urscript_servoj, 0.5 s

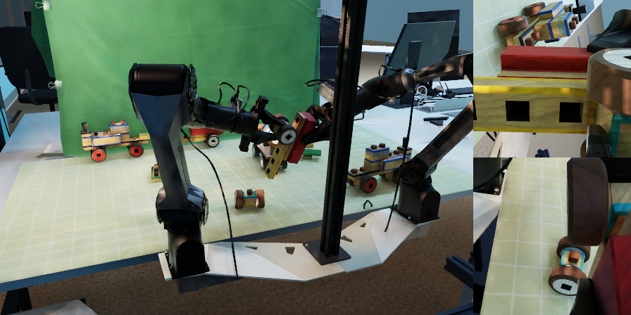R joints 26 60 -30 75 50 -117, 147 -47 200, 12 87 -47, 98 -2 22, 52. L joints -24 65 -31 -88 60 40, 141 27 221, 3 -96 -28, -23 -28 93, 31. Camera -689 424 499, 88 -31 -36, -33 -94 0
servoj([0.4541, 1.0418, -0.5286, 1.3146, 0.8689, -2.0403]) # right
rq_move(123) # right
servoj([-0.4253, 1.1279, -0.5329, -1.5434, 1.0416, 0.7004]) # left
rq_move(176) # left

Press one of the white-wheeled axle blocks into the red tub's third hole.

servoj([0.4511, 1.0420, -0.5357, 1.3174, 0.8773, -2.0412]) # right
rq_move(153) # right
servoj([-0.4499, 1.1347, -0.5286, -1.5637, 1.0205, 0.7236]) # left
rq_move(206) # left
